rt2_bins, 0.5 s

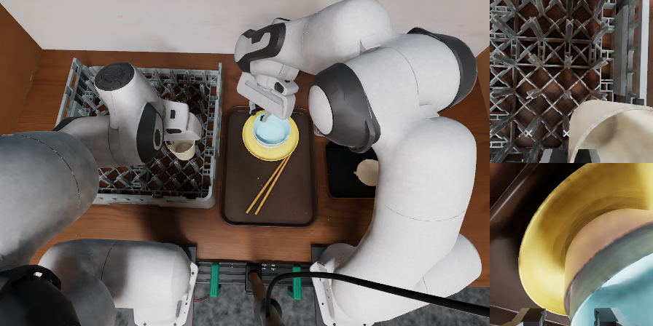R 464 -16 74, -55 24 -80, -66 -72 24, 31. L 318 230 204, 0 -7 -100, 0 -100 7, 3. Camera 15 27 911, 32 0 -95, 0 -100 0

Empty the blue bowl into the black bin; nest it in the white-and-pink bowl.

0 129 57 183 127 103 159 158 137 105 127 128 128 128 255
